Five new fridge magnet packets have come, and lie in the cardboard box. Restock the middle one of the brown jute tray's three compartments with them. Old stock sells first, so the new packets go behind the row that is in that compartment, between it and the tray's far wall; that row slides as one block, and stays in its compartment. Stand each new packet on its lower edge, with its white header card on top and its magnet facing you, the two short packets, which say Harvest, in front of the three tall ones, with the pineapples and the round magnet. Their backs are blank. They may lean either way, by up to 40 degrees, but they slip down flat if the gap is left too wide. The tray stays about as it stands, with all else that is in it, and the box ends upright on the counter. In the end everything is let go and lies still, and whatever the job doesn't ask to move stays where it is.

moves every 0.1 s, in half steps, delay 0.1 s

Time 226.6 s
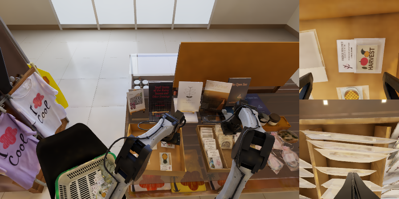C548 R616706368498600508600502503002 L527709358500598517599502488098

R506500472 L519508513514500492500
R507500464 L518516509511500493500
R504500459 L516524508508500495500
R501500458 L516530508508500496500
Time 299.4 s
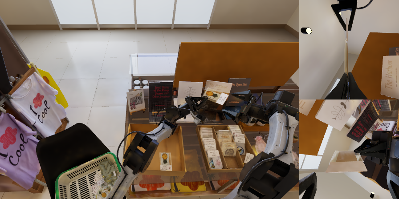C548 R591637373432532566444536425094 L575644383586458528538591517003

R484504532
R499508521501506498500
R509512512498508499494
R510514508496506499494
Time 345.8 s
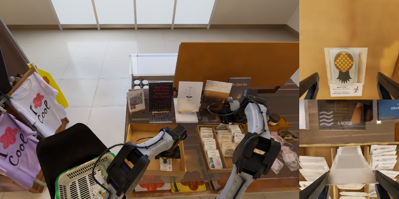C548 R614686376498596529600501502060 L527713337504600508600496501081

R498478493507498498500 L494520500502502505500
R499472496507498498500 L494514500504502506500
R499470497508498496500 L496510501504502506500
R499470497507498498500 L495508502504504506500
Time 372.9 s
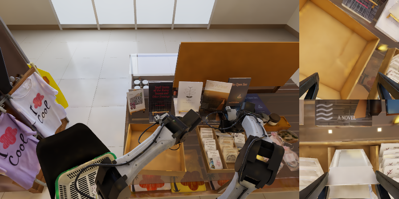C548 R613698372497591541600502503061 L527666343499588548585476547081

R515486529518502496500
R515486529518500498514
R515486529516500497512
R516482533518500496508
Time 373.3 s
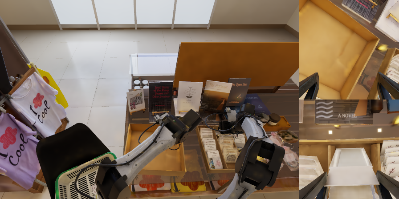C548 R612700370496592539600504503072 L527666343499588548585476547081

R518472543521500495500
R516470544521500495500
R517472542521500495500
R517440536524500494500
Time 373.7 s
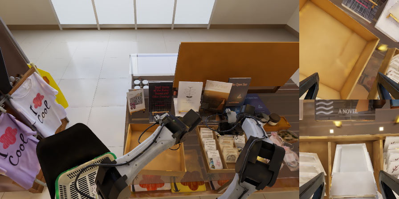C548 R613699371495591542600504503072 L527666343499588548585476547081

R516412527527502495500
R517404494519502494500
R516400461512502491500
R511414457507502492500
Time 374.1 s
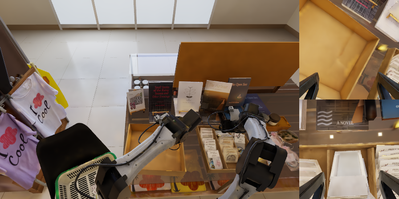C548 R616692372497588547600503501072 L527666343499588548585476547081

R506446438495500492500
R503480422483498494500
R504500401472500494500
R503508386466500494494
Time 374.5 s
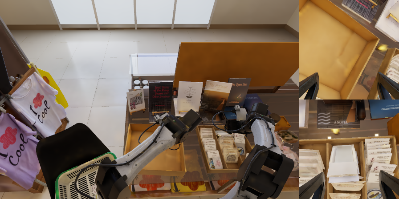C548 R618686364499589546600501501072 L527666343499588548585476547081

R498510378463500495494
R494510376463498495489
R491510373463496495489
R487508372461496496489
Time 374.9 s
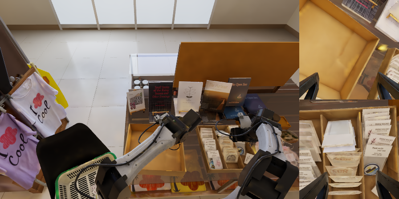C548 R619688350500594534600500500058 L527666343499588548585476547081

R484508375461496496489
R485530390465494498489
R484554403467494498489
R486546427475496499489
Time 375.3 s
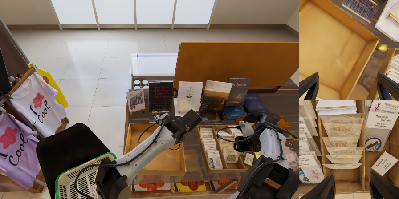C548 R618694335498598518600502501040 L527666343499588548585476547081

R491550454484496498489
R498554476491496495492
R499570480494498494500
R501578485495498492500
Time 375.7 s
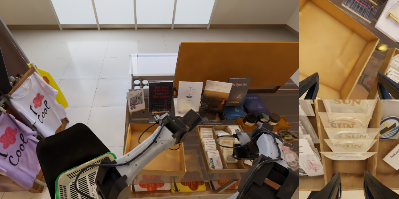C548 R616701331496599514600504502031 L527666343499588548585476547081

R504558501496498492500
R507536515496498492500
R508520526496498494500
R502512529496498494500
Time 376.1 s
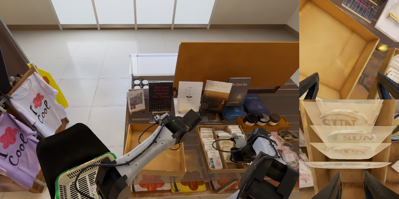C548 R616708333497599514600503503031 L527666343499588548585476547081

R502504535496500494500
R502500537498502495500
R503500537498502495500
R500502536496502494500
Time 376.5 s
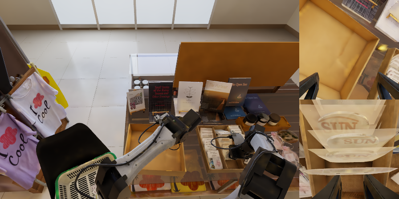C548 R616708338497599514600502504031 L527666343499588548585476547081

R500502536495504496500
R498502535495504496500
R498502533495504496500
R497504531495504496500
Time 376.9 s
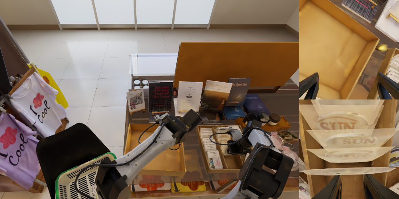C548 R617709344498599515600501504031 L527666343499588548585476547081

R499504521495504496500
R498504510493504495500
R500502500493504495500
R500502500493502495500
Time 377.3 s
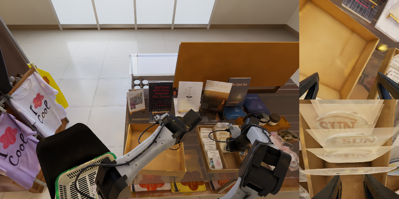C548 R617709347498599515600501503031 L527666343499588548585476547081

R499482497495502496500
R500462494495502496500
R499444491494502498500
R495430483494502500500
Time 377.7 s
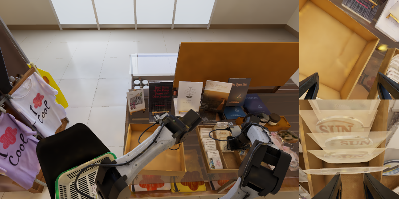C548 R617706348499599516600500503031 L527666343499588548585476547081

R492414497498502499500
R490404509503502499500
R488392528509502499540
R480392537510502502540
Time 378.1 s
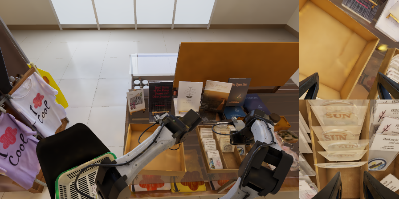C548 R620691354502598521600497503059 L527666343499588548585476547081

R470394540511500504539
R465402538510500508519
R467446516503502510509
R471486498494502511500
